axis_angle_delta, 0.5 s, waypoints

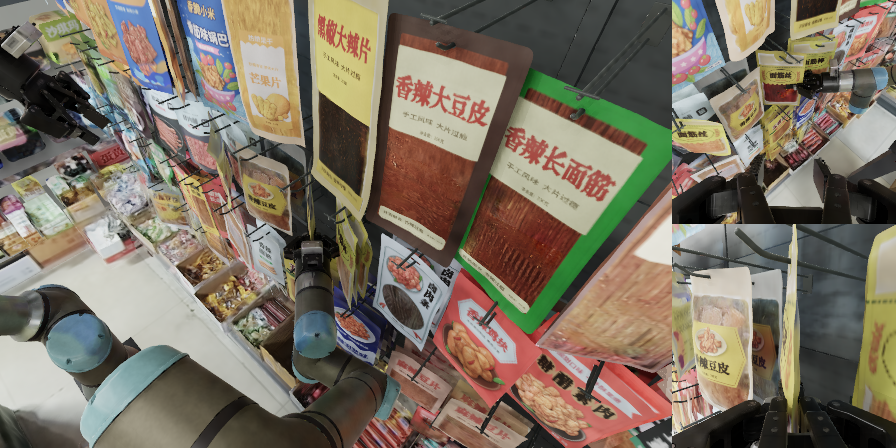R 510 83 1128, 68 71 -16, 72 -69 0, 7. L 243 346 1419, 44 -40 -80, -67 -74 0, 50. Camera 93 -370 1816, 50 45 -73, 67 -74 1

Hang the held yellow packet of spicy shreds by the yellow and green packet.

right position: 1.1 -0.1 0.0; rotation: -0.61 -0.77 0.21 0.2; gripper: 0.0
left position: 0.0 0.0 0.1; rotation: -0.55 0.49 0.68 0.1
